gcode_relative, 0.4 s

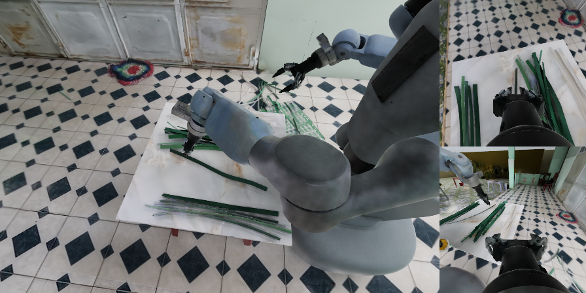R 302 -335 142, 79 21 -57, 27 -96 1, 103. L 631 8 52, 33 -9 -94, -26 -97 0, 28. Camera 448 457 722, 7 -59 -80, -99 -13 0

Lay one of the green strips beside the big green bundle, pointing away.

T2 G91 G1 X-1.6 Y-3.2 Z-3.9 A-0.1 B0.0 C-8.3 S30.0
